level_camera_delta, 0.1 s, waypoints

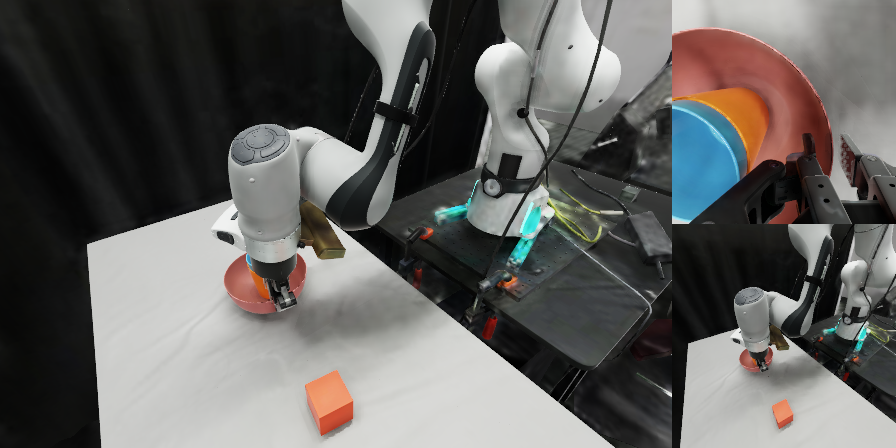R -121 469 432, -9 98 18, 44 20 -88, 24. Camera 528, -2 56 83, 100 3 0

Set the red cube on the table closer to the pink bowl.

R499479501500500501501
